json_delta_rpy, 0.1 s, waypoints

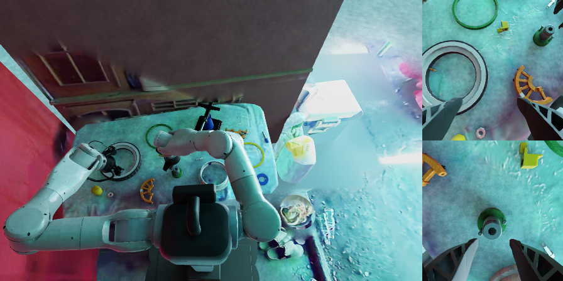R 389 120 108, 1 1 -100, 88 -48 0, 41. L 350 379 213, 26 -22 -94, -64 -77 0, 68. Camera -169 -33 1320, 50 -3 -86, -5 -100 0

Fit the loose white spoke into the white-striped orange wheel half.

{"right": {"position": {"x": 18.0, "y": -36.0, "z": -5.0}, "rotation": {"roll": 2.3, "pitch": -3.2, "yaw": -5.7}, "grip": 0.49}, "left": {"position": {"x": 0.8, "y": -0.2, "z": 0.3}, "rotation": {"roll": 0.0, "pitch": 0.1, "yaw": 0.0}, "grip": 0.84}}
